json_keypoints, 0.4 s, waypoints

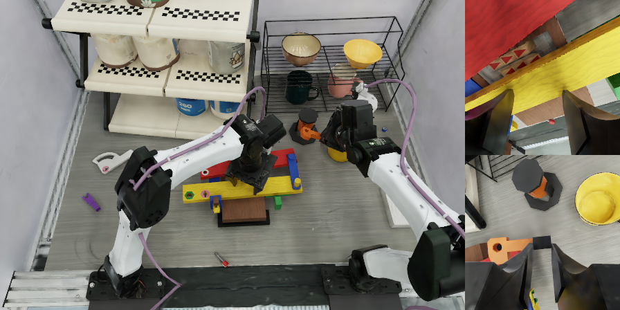R 352 -245 178, 80 -2 -61, -26 -92 -31, 20. L 242 -16 103, 17 -9 -98, -45 -89 0, 57. Camera -193 21 953, 53 0 -85, -2 -100 -1
{"right": {"points": [256.4, -242.8, 250.9, 357.0, -226.4, 184.4, 346.7, -263.2, 171.9]}, "left": {"points": [221.9, -5.4, 220.5, 224.6, -50.2, 102.8, 259.4, 18.3, 102.6]}}

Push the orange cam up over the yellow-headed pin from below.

{"right": {"points": [233.5, -257.4, 160.7, 306.6, -313.8, 83.5, 292.5, -328.0, 83.1]}, "left": {"points": [222.2, -7.6, 212.9, 222.9, -52.2, 95.2, 257.5, 15.9, 94.3]}}
